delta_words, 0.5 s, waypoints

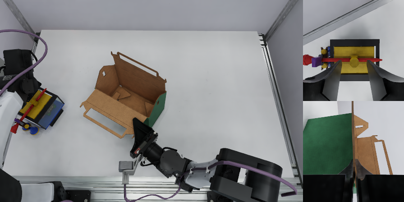R -52 693 234, -76 0 64, 9 -99 11, 3. L -439 681 335, -66 68 32, 44 1 90, 41. Camera 860, 0 91 42, 100 0 0

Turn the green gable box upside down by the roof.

R right 3 down 12 near 2 tipaway 5 tipright 5 open 21 L right 0 tipaway 0 open 1
